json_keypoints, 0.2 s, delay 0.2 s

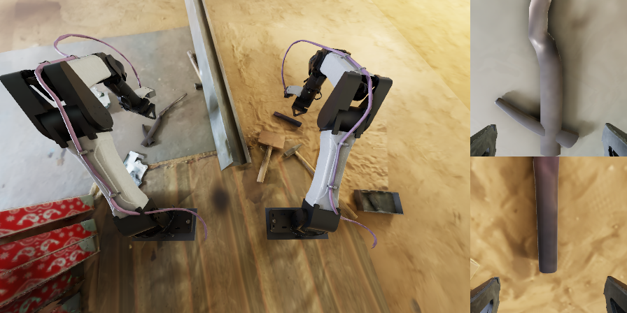R 494 -329 85, -4 -4 -100, 85 -52 -1, 72. L 451 396 94, 0 -1 -100, -37 -93 1, 72. Camera 61 -4 655, 31 -2 -95, -1 -100 2
{"right": {"points": [498.4, -323.9, 204.8, 454.5, -304.5, 85.5, 533.2, -352.5, 84.4]}, "left": {"points": [450.7, 397.9, 213.5, 434.2, 353.7, 94.0, 468.3, 439.2, 93.1]}}

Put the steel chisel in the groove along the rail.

{"right": {"points": [499.6, -314.3, 143.8, 455.3, -297.1, 24.6, 533.2, -344.3, 23.6]}, "left": {"points": [444.1, 396.6, 162.3, 430.7, 352.7, 42.3, 463.9, 438.2, 42.3]}}
